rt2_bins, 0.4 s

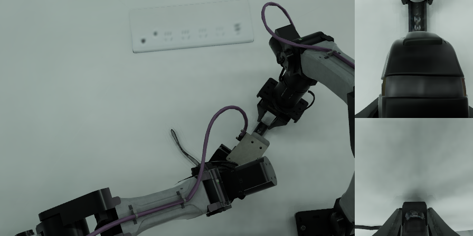R 244 -201 25, -37 32 -87, -67 -74 1, 23. L 156 -121 40, 37 -33 -87, -66 -75 1, 48. Camera 48 24 1053, 21 -2 -98, -10 -100 0

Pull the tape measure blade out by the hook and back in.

0 116 138 127 128 128 128 206 128 128 128 128 128 129 243
